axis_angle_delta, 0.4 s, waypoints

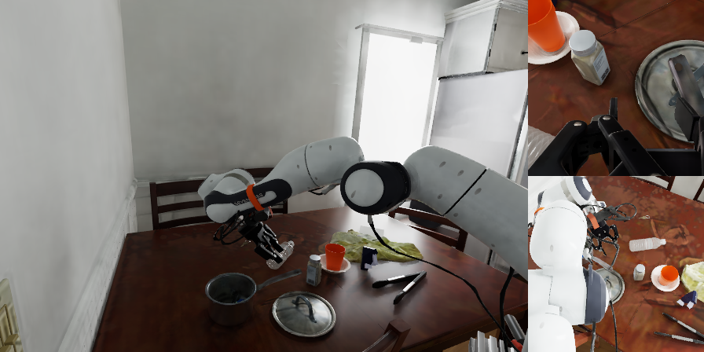R 625 -111 147, -58 -44 -69, -50 86 -13, 57. Camera 182 574 601, 59 -78 -22, -79 -61 3

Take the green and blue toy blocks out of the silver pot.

position: 4.4 11.4 -0.2; rotation: 0.21 -0.71 -0.67 24.8; gripper: 5.7
